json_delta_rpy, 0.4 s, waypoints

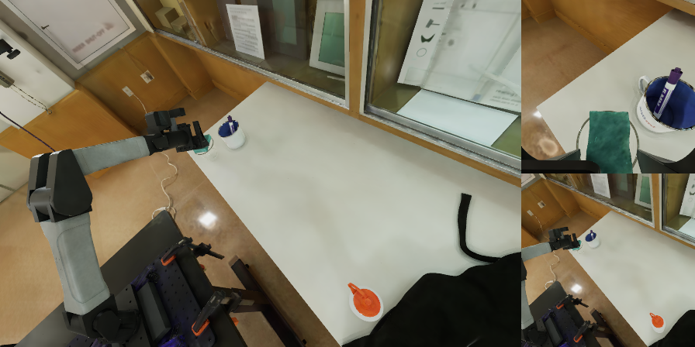R 456 387 102, 55 50 -67, 67 -74 0, 74. Camera 409 -328 617, 17 60 -79, 70 -64 -33

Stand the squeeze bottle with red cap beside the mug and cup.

{"arm": {"position": {"x": 11.8, "y": -24.8, "z": 77.4}, "rotation": {"roll": 5.3, "pitch": -5.6, "yaw": -2.1}}}
